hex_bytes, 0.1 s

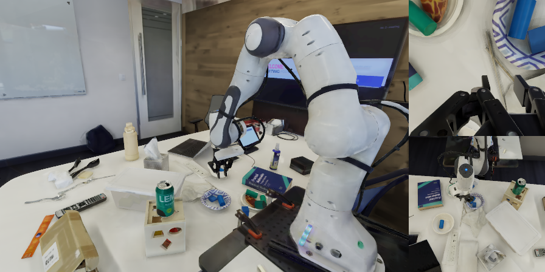R 114 533 903, 13 99 4, -93 14 -35, 35. Camera 650, 1 34 94, 100 -4 0

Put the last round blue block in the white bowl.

87E8398007F480683C99E
